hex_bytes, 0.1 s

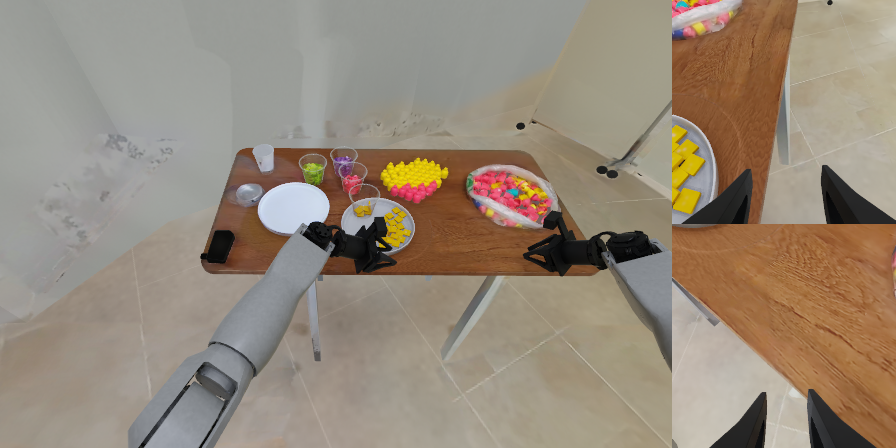R 507 694 508, -46 72 52, 75 1 66, 25. L 141 693 498, 89 45 10, 11 0 -99, 44. Base. Camera 819, 0 75 66, 100 0 0

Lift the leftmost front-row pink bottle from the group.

800800800800800800B8580080080080080080083480E803800
